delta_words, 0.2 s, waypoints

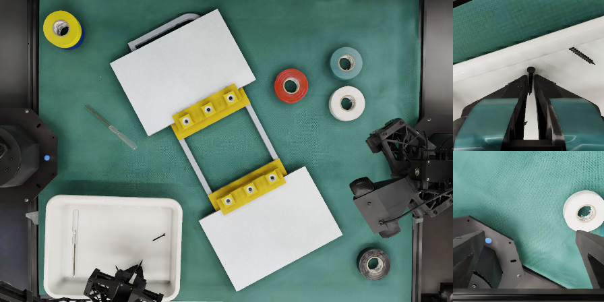R 286 665 -36, -6 100 -1, -55 -2 84, 70. L -187 868 -286, 8 98 20, -93 0 37, 5. Camera 884, 2 100 -2, 100 -2 0

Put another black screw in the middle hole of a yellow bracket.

R right 0 tipaway 0 close 1 L right 2 up 25 near 1 tipnear 1 close 5
